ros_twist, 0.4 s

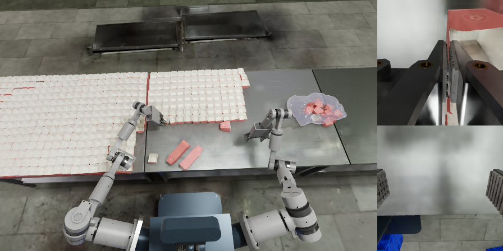R 445 -417 128, -4 -1 -100, -1 -100 1, 81. L 625 152 71, 12 -35 -93, 99 0 13, 2. Camera 27 0 1256, 43 -1 -90, -4 -100 -1

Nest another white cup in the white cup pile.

right_twist: {linear: {x: 0.000, y: 0.000, z: 0.000}, angular: {x: 0.00, y: 0.00, z: 0.00}}
right_gripper: {position: 0.081}
left_twist: {linear: {x: -0.007, y: 0.002, z: 0.023}, angular: {x: 0.00, y: 0.00, z: 0.00}}
left_gripper: {position: 0.003}
